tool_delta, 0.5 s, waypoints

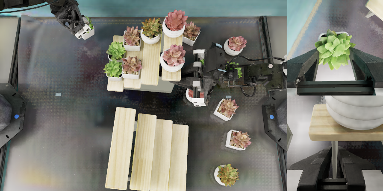R 101 686 262, -92 38 8, 8 -1 100, 7. L -178 708 455, 28 94 19, 57 0 -82, 43. Camera 811, 2 96 29, 100 -2 0

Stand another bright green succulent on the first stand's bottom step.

R500500501500499500493 L508498492501502499457
